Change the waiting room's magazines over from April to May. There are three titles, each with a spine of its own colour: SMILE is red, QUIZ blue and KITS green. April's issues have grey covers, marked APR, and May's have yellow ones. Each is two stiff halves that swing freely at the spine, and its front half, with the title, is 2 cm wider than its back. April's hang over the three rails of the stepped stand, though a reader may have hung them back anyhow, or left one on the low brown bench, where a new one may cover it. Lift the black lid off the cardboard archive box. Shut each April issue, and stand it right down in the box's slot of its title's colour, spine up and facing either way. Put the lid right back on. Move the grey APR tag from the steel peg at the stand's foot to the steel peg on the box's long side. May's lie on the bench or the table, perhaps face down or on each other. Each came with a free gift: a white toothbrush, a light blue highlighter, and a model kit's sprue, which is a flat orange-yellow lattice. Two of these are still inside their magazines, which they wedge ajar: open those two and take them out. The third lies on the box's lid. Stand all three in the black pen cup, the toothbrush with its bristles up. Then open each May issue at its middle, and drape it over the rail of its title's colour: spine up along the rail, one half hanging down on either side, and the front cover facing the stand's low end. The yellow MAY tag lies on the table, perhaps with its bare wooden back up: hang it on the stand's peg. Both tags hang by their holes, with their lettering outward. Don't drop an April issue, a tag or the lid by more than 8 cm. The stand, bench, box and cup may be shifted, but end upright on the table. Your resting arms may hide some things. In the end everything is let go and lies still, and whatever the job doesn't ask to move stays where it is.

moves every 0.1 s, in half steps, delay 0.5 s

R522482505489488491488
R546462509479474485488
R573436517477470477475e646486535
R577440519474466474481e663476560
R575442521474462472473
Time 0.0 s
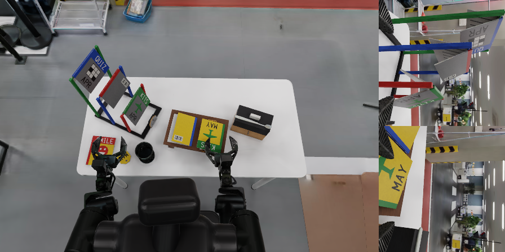C568 R547794360493516598600497508093e556763212 L418786354499507600600501501093e437763207

R579448523476466474481
R579458523476466474474
R581468523474466474481
R581474523472466474477
R577478521470466474485
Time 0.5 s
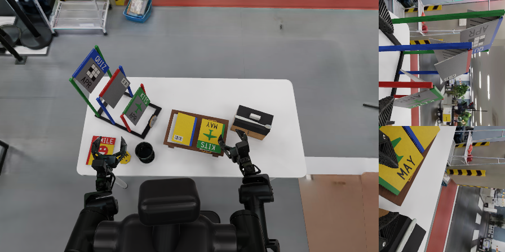C568 R559789361472542586592488536068e581759220 L418786354499507600600501501093e437763207

R577484519470466474491
R577488521472466474500
R579498519470466474500
R577502519470466474500
R571506520473468478500
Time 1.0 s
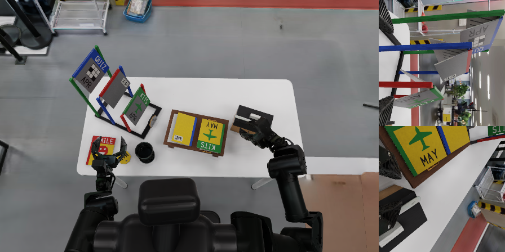C568 R577781364459570559571485568034e609741244 L418786354499507600600501501093e437763207

R561510522475472480500
R533506514487486489500
R507496510
R502498502
hold
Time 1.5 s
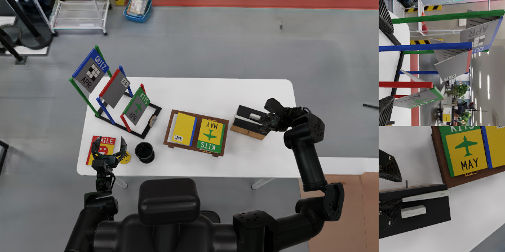C568 R596781366463590522542495591028e616722266 L418786354499507600600501501093e437763207

hold
hold
R498506502
R498512504
R496512502
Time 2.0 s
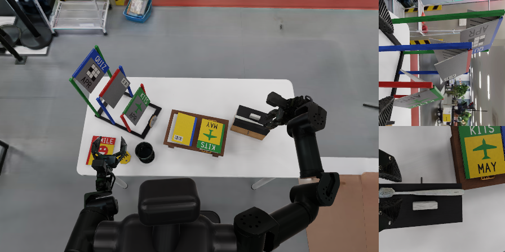C568 R601783369468594511533500594028e612720276 L418786354499507600600501501093e437763207

R498512502
R498514504
R496514502
R496514502
R498516502
R498516500
R498516500
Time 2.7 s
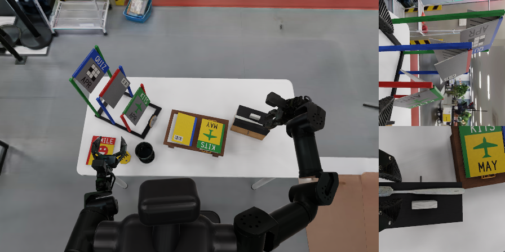C568 R601785369468594511533500594028e612721277 L418786354499507600600501501093e437763207

R498516502e500496504
R496516500e500494504
R502512500
R502512502
R500510502
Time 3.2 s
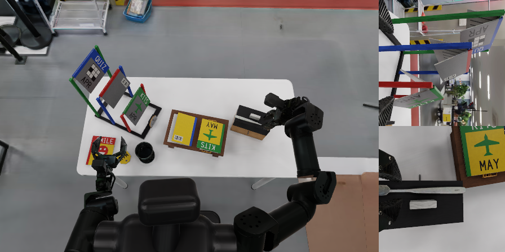C568 R601787370468594511533500594028e611722278 L418786354499507600600501501093e437763207

R498512502
R500514502
R498514500
R498510498
R500510498
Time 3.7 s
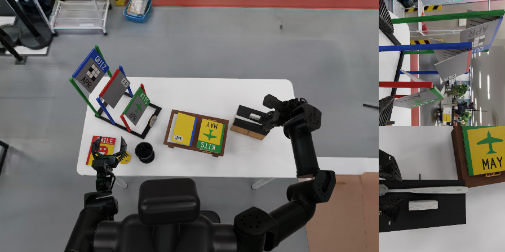C568 R600791370468594511533500594028e610722278 L418786354499507600600501501093e437763207

R500512498
R500512498
R498510498
R500500500
hold
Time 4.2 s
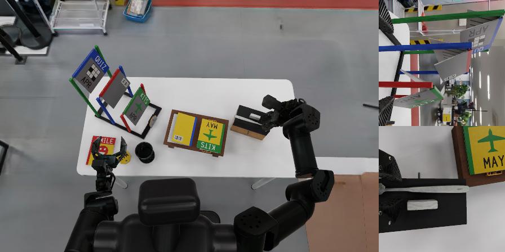C568 R600793371468594511533500594028e610723279 L418786354499507600600501501093e437763207

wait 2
R500498500
R500494500
R500494500500500500472
R500496500502500500472
R502498500502500500481
R502500498500500500495
R502498500500500500495
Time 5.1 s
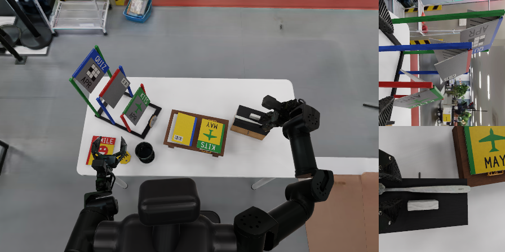C568 R600794371468594511533500594028e609723279 L418786354499507600600501501093e437763207

R502498500500500500495
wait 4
R500470500 L468500500
R500440500 L436500500
R480420501508492497495 L407480516502506494479e405496518
R458418497515484491495 L404462534503514488479e376490532
R417446487523470483495 L422436557505526486460
R389476479529458478495 L443422571507530476460
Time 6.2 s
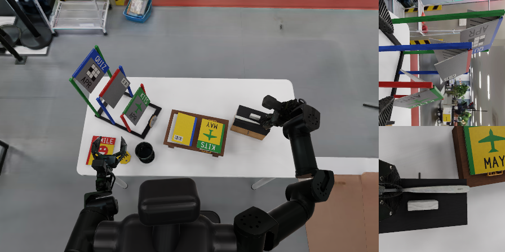C568 R600792370468594511533501594005e610722278 L418786354499507600600500501093e435763207

R374492468530454476495 L447410577510530475460
R376494466532454476495 L447410579510530475470
R374494466530454476495 L450420569507526478482
R374496466530454476495 L456432559507520482492
R372494468529454478495 L474462534505510490500
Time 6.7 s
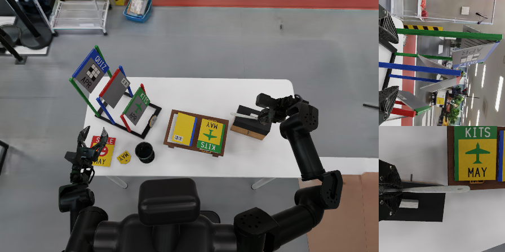C568 R589776370474595519518485597005e615718273 L401778362515504599598487485061e415761216

R370496466529454478495 L487486513
R368492468529454478495
R366492466529454478495
R368490468529454478495
R370492466530454476495
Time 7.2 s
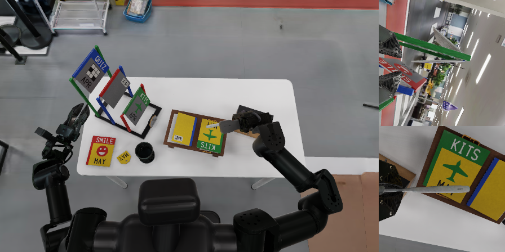C568 R559772364485591540473458587005e617719269 L391759378538492592587470461024e399759237

R372492468530454476495e452544531
R370494466527454478495e448542531
R374492468529454478495
R374492470530454476495
R375492472530456476495
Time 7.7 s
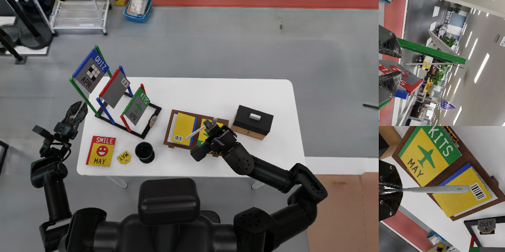C568 R528769359485579560433448553005e610727275 L390758379538491592587469461024e399758239

R375490474532456476495
R377490472532456476495
R377488472532456476495e431508540
R377488472532456476495e427502540
R377488474530456476495
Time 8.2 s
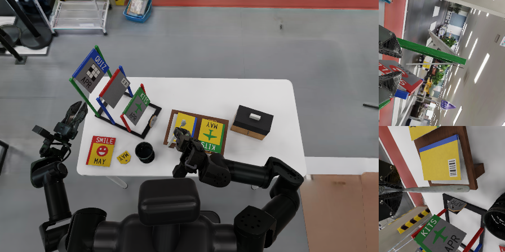C568 R496766352474564573410458505005e596735284 L390758379539491592587469461024e398758239

R391488477527460480495
R405486482525466482495
R451496489515482489495
R484496497504496498495
R500504500
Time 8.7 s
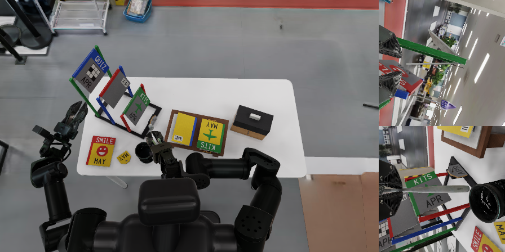C568 R465763345457549576410484459005e579736295 L390759379539491592587469461024e398758239

hold
hold
R498500498
R498500498
hold
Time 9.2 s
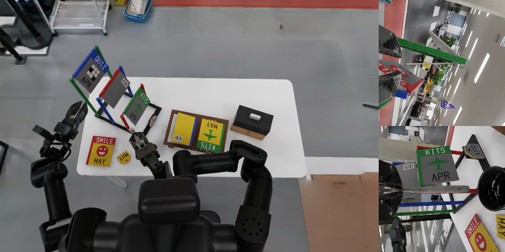C568 R450761343448543573419500442005e569732302 L390759379539491592587469461024e398758239

hold
R498502498
R498500498
R500524496
R500550492500498498495
R503570490
R504568496
R504568498
R504568498
R504568496
R502568496
R500564494
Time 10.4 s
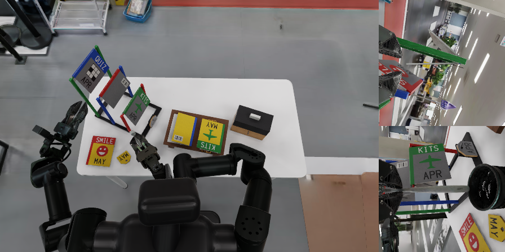C568 R449769342447543573419500441005e569735299 L390759379539491592587469461024e398758239

R502560494
R502544496e499524478
R500532496e499520482
R500516498
R500504500
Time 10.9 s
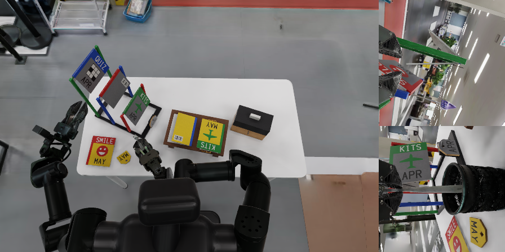C568 R450784343448543573419500442005e569741295 L390759379539491592587469461024e398758239

R498500500500500502516
R500500500500500502516
R500500498500500500514
R500500498500500500506
hold
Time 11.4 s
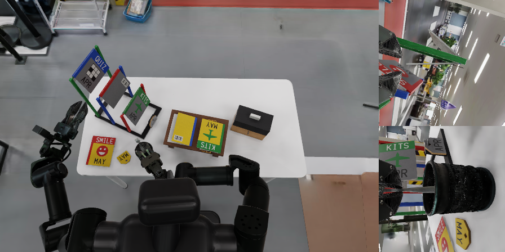C568 R450793342448544573419501442005e569745292 L390759379539491592587469461024e398758239

hold
hold
hold
hold
hold
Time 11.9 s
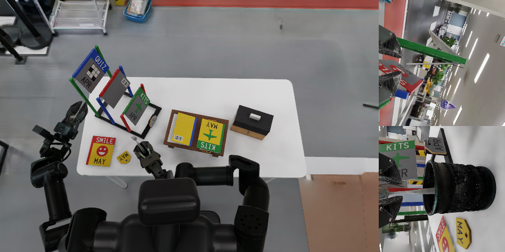C568 R450793342447544573419500442020e569745291 L390759379539491592587469461024e398758239

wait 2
R515484483
R528466466
R558464474496506500506
R583468489492510498506
R605480517488516497512
R612484535488520499509
R618490543488524497514
R616490541488524497511
R614488541488522499515e566470468
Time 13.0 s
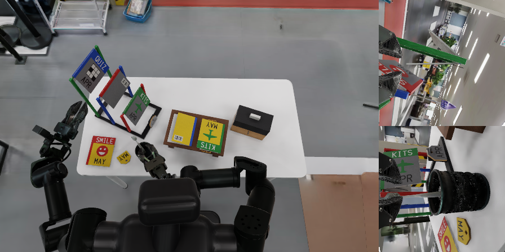C568 R459788337450546573417499444023e576743290 L390759379539491592587469461024e398758239

R616488541488522499511e564468464
R618492539486524497515
R618492539486522497511
R618488543488522497515
R618486543488522497510
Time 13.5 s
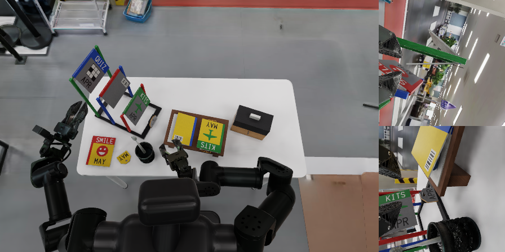C568 R488785344465556575408495461041e595735285 L390759379539491592587469461024e398758239

R618488543488522497515
R621488546488524495511
R621488546488524495508e528468476
R619488548488524497500e523472477
R622492544488524497500
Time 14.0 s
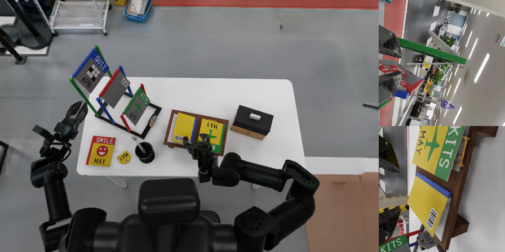C568 R518785353481567571402492481061e609725277 L390759379539491592587469461024e398758239

R622492542488524497500
R624488544488524497500
R621486546488524497500
R621486546488524497500
R622488544488524497500
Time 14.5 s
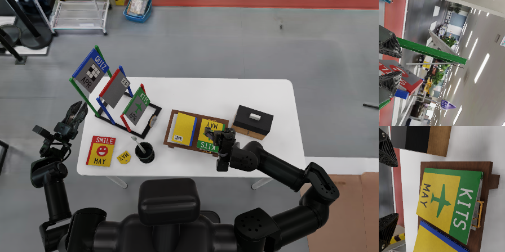C568 R547783363496577564400494502074e617715272 L390759379539491592587469461024e398758239

R606488539490520497500
R586490533492516498500
R545492521496510500500e491506513
R513494511e496510506
hold
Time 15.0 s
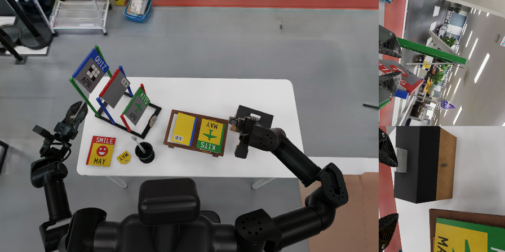C568 R578782372510584553403498523074e619709271 L390759379539491592587469461024e398758239

hold
hold
hold
R503522508
R507544514
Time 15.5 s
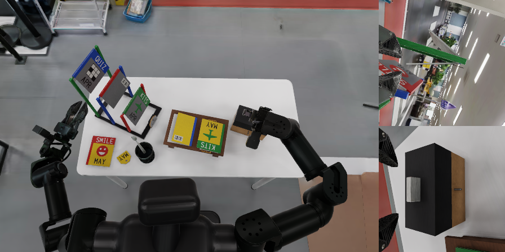C568 R592781377516586548405500532074e617709274 L390759379539491592587469461024e398758239

R507552510
R505548508
R504538504
R500534500
R500520498
R498510498
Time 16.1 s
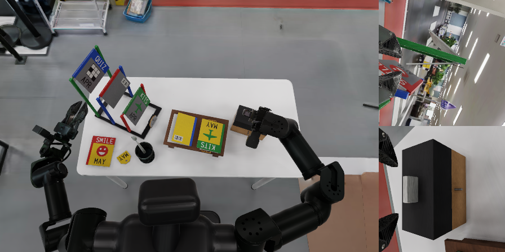C568 R593786379516586548405500532074e616711275 L390759379539491592587469461024e398758239

R500504500498500500463
R500502500498500500463
R498500500500500500470
R498500500500500500487
R500500500500500500489
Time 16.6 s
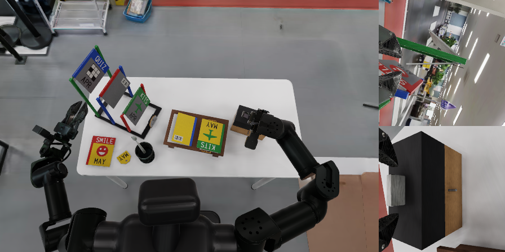C568 R593793380516586548405500532074e615714277 L390759379539491592587469461024e398758239

R500500500500500500489
R500500500500500500488
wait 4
R500490500
R500480500
R500472502
R500470502
R500468502
R500466504
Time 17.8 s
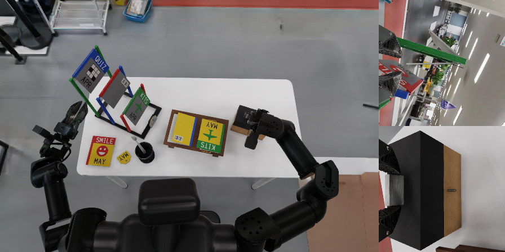C568 R593793380516587547405501532050e614714277 L390759379539491592587469461024e398758239

R497452482
R497438460
R497454422
R495478391
R504506374
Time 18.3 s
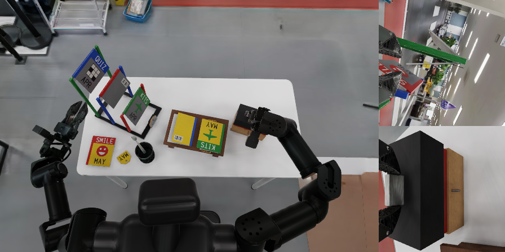C568 R593788380517587546405501532050e616711275 L390759379539491592587469461024e398758239

R510516376
R526536379
R533550384
R552572409
R562586432
